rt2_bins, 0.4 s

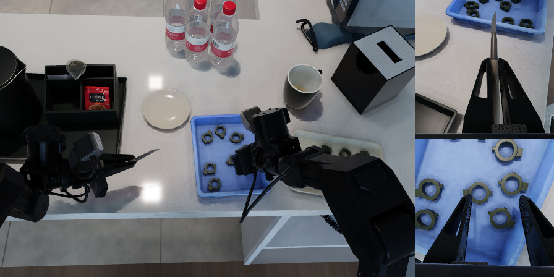R 417 -162 54, 52 22 -83, 39 -92 0, 46. L 379 95 91, 33 -89 -31, -94 -34 0, 9. Camera 11 6 885, 47 -9 -88, -4 -100 8

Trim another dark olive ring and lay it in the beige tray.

0 128 133 122 129 128 131 139 128 128 128 128 128 128 255
